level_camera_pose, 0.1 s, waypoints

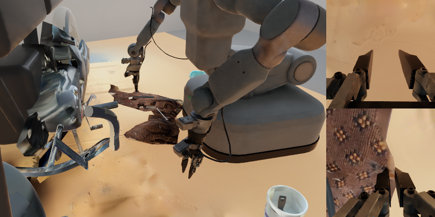R -191 780 1632, 0 100 -1, 6 1 100, 9. L 88 674 693, -17 98 -10, -54 0 84, 35. Camera 800, 0 49 87, 100 0 0
R452695658500600499506501600009 L522668423483598490446500584035

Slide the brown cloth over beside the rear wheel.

R454695664501600501502499600000 L522668423483598490446500584036
